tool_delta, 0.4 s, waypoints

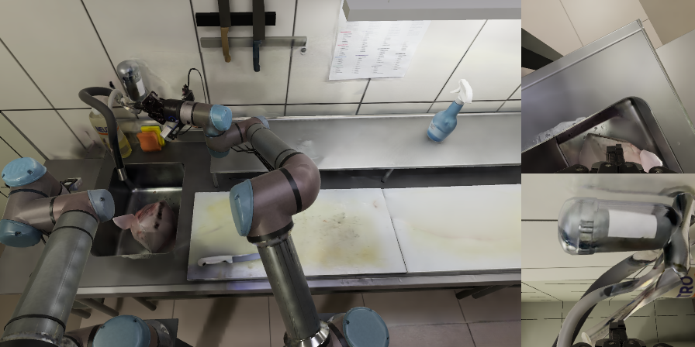R -404 699 759, -96 9 27, 9 100 -3, 0. L -534 867 396, 1 100 1, -90 1 44, 0. Camera 1242, 0 82 57, 100 0 0

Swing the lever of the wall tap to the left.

R498495522500500499499 L500500500500500500541
